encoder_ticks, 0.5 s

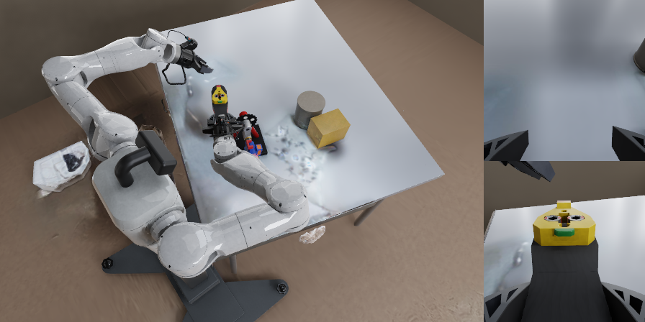R joints 2 -74 -27 -111 93 -10 -33, 387 225 213, 48 83 -29, 87 -50 -2, 48. L joints -144 -11 147 -104 -103 38 0, 473 451 263, 73 -12 -67, -6 -99 12, 69. Camera -6 -449 1199, 30 41 -86, 81 -59 0
2070,1211,1745,790,3104,1930,1676,48,405,1918,3722,863,873,2479,2053,69

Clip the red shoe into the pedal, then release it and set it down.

2098,1259,1758,765,3107,1928,1706,5,413,1918,3726,914,930,2484,1990,70
